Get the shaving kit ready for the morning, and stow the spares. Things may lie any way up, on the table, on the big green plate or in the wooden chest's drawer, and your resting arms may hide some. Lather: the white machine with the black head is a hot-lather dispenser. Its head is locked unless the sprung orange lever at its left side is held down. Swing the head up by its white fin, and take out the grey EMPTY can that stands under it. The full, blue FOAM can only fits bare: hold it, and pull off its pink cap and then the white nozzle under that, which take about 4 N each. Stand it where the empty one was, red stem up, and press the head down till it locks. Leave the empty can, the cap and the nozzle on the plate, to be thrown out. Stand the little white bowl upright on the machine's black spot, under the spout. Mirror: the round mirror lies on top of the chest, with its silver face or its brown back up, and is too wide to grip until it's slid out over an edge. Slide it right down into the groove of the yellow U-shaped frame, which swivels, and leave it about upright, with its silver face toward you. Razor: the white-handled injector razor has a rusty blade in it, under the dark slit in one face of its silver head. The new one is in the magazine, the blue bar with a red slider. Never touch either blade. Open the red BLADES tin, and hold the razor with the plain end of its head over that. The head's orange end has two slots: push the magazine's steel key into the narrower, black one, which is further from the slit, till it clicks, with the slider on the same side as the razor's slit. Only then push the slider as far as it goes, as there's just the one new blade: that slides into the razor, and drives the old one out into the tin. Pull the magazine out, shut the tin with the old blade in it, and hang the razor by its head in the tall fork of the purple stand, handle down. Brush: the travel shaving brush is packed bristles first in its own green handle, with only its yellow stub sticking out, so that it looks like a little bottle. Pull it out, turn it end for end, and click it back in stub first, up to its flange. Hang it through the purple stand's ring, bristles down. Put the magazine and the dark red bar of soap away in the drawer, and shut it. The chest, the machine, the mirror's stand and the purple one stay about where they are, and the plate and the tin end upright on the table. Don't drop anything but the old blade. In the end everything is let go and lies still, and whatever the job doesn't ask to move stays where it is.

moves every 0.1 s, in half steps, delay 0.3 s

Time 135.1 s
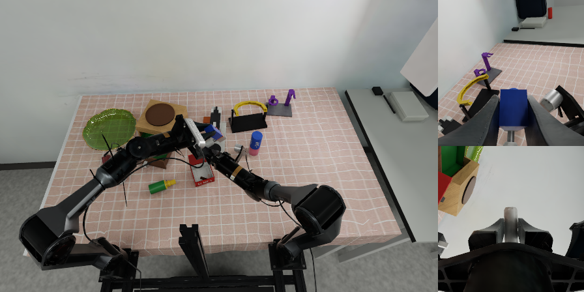C557 R484676362422494562474412459020 L496649357580530552549519415020

R553622529457522478490 L473370471510494466490
R553622529457522478490 L473370473510494466490
R553622529457522480490 L473370473510494466490
R553622529457522480490 L473370473510494466490
R553622529457522478490 L473370473510494466490
R553622529455522478490 L473370473510494466490
R553622529455522480490 L473370473510494466490
R553624529455522478490 L473370473510494466490
R555626529455524478490 L473368473510494466490
R557630531453524478490 L471360471512494467490
R557636529453524476490 L469354468512494465490
R561642529451526476490 L468344466514494463490
R563648529447526473490 L464336462514494461490
R565656529445526473490 L462328460516494459490
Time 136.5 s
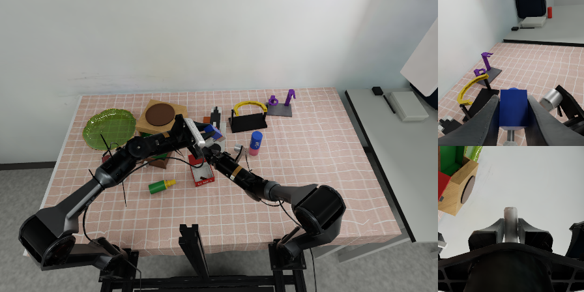C557 R484676362422494562474413458020 L496649356580530552548519415020

R565660529443526471490 L460320458516494457490
R567664529441528471490 L458316458518494457490
R559658521445524471490 L460332460518494461490
R524592495473508479490 L475418483509496482490
R511558488485500483490 L488466497504496492490
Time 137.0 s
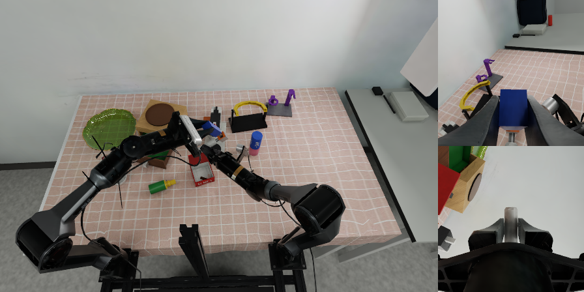C557 R489684366427503568468410469020 L493637354582522554551517416020

R509554486487498483490 L490476502504496496490
R507554486487498483490 L492478502504496496490
R507554486487498483490 L490478502506496496490
R505554484487498483490 L492476502506496496490
R505552484487498483490 L492476502506498496490
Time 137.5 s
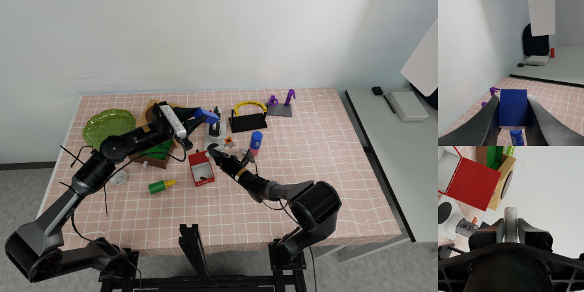C557 R494693369432515572463408485020 L491624350583510556554515417020

R505552484489498483490 L492476500506498496490
R505552484489498483490 L492476500506498496490
R505552484489496483490 L492476500506498496490
R505550484489496483490 L492476500506496496490
R505550484489498483490 L492476500506498496490
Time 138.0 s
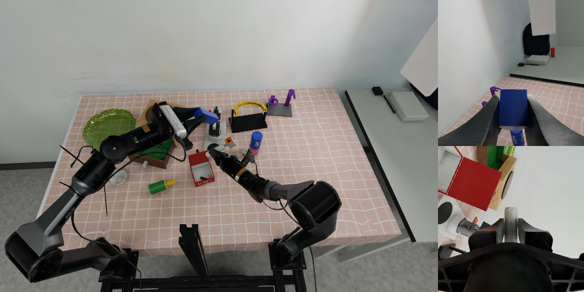C557 R494694369433516572463408485020 L490624350582510556554515417020

R503550482489498483490 L492476502506498496490
R503550482489498483490 L492474500506498496490
R503550482489496483490 L492476500506498496490
R503550482489496483490 L492476500506498494490
R503550482489496483490 L492478500504498496490
R501550482489496483490 L492478500504498496490
